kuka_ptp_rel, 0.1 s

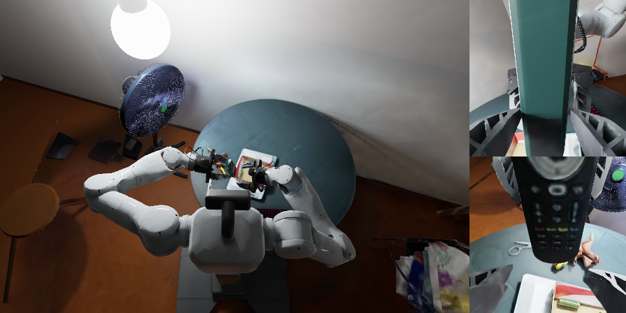R joints -96 -45 79 -130 5 29 54, 327 -51 177, 29 75 -60, 95 -19 22, 75. L joints 22 -28 7 -104 -49 -28 -42, 326 -1 233, -9 -98 -19, -94 15 -29, 47. Camera -191 -12 1305, 48 0 -88, 3 -100 2

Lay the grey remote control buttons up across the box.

R: PTP_REL {A1 -1.30, A2 -0.96, A3 4.24, A4 -1.12, A5 4.15, A6 -3.12, A7 1.96}
L: GRIP(2.4)
